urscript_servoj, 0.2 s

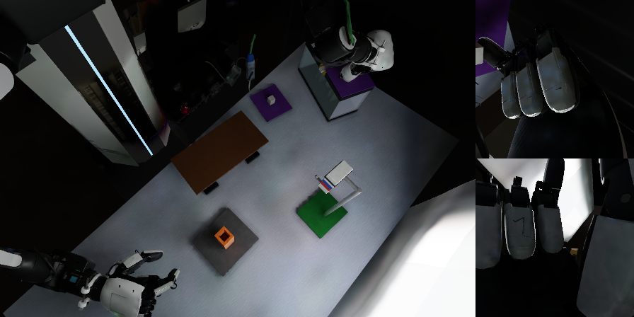R joints -76 -62 71 15 75 -12, 410 -165 87, -8 99 -12, -98 -10 -18, 44, tips 39 102 69, 40 34 75, 23 74 8, 39 72 -5, 53 72 -17. L joints 26 -40 68 52 72 -21, 355 527 162, 16 -7 -98, 33 94 -1, 16, tips 31 -94 70, 31 -51 72, 19 -74 9, 32 -73 -5, 47 -73 -20. Camera 541 -50 857, -27 23 -93, 65 76 0
servoj([-1.3270, -1.0882, 1.2478, 0.2659, 1.3168, -0.2061]) # right
rq_move(136) # right
set_thumb([0.039, 0.102, 0.069]) # right
set_index([0.040, 0.034, 0.075]) # right
set_middle([0.023, 0.074, 0.008]) # right
set_ring([0.039, 0.072, -0.005]) # right
set_little([0.053, 0.072, -0.017]) # right
servoj([0.4488, -0.6915, 1.1954, 0.9143, 1.2583, -0.3668]) # left
rq_move(211) # left
set_thumb([0.031, -0.094, 0.070]) # left
set_index([0.031, -0.051, 0.072]) # left
set_middle([0.019, -0.074, 0.009]) # left
set_ring([0.032, -0.073, -0.005]) # left
set_little([0.047, -0.073, -0.020]) # left

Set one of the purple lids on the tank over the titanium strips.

rq_move(120) # right
servoj([0.4823, -0.6974, 1.1996, 0.9072, 1.2483, -0.3943]) # left
rq_move(255) # left
